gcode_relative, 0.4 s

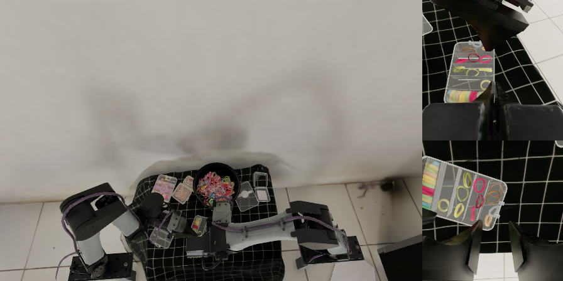R 65 -19 28, 51 -5 -86, -4 -100 3, 39. L 81 74 26, -34 -91 -25, -94 35 1, 1. Camera -137 14 993, 54 -2 -84, -7 -100 -2

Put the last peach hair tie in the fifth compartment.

T1 G91 G1 X4.1 Y-3.5 Z4.9 A2.1 B-4.9 C15.5 S39.9
T2 G91 G1 X0.0 Y0.0 Z0.0 A0.0 B0.0 C0.0 S0.0
